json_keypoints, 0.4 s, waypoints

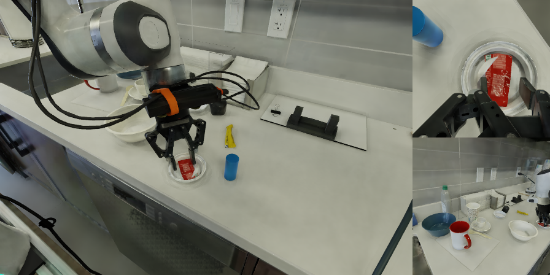R 352 -192 24, -17 -29 -94, -82 57 -3, 40. Camera 76 -417 383, 67 39 -63, 51 -86 1
{"arm": {"points": [372.2, -157.1, 137.3, 376.7, -209.5, 25.3, 327.2, -175.1, 23.5]}}

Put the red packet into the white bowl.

{"arm": {"points": [374.9, -161.8, 126.4, 378.8, -215.3, 15.0, 329.9, -180.3, 12.7]}}
